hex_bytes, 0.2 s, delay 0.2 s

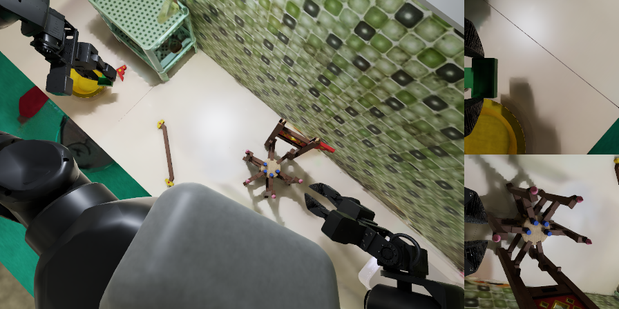R 207 657 2, -35 82 45, 43 -29 86, 18. L -414 752 367, -1 100 1, -100 -1 6, 45. Camera 851, 0 99 15, 100 0 0

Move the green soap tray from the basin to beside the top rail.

800800800800800800CC691860092E80480C668FFF
